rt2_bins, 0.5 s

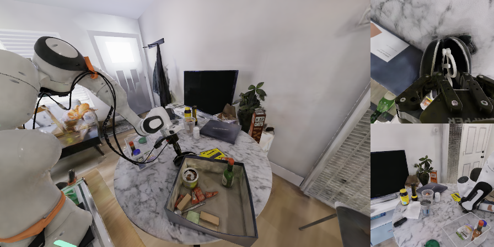R 514 -59 52, 1 -46 -89, 61 71 -36, 28. Camera 156 -430 567, 66 59 -47, 63 -77 -8

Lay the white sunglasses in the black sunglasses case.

0 129 127 127 127 128 128 255
